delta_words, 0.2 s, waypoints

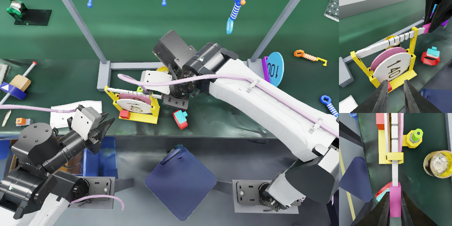R -13 539 219, -34 94 9, 16 -4 99, 12. L -185 527 150, 57 43 70, 77 1 -64, 20. Camera 715, -1 95 30, 100 2 0

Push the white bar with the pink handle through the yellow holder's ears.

R right 3 down 2 near 2 tipright 1 close 12 L right 0 tipaway 0 close 1
